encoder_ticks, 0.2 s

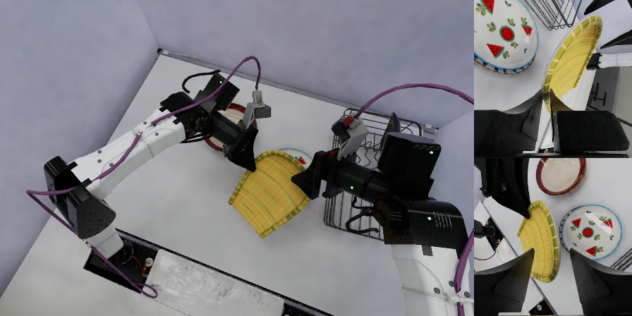R joints 13 91 89 -48 -40 -7, 343 -118 254, 34 73 -59, 65 -63 -41, 58. L joints -24 114 102 -49 54 -2, 341 6 199, -6 -86 -51, -58 -39 72, 11. Camera 159 -21 748, 32 12 -94, 33 -94 -1
2196,3083,3062,1498,1593,1974,58,1769,3341,3211,1491,2661,2028,11

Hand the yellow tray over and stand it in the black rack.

2193,3092,3058,1500,1592,1981,58,1769,3341,3211,1491,2661,2028,0
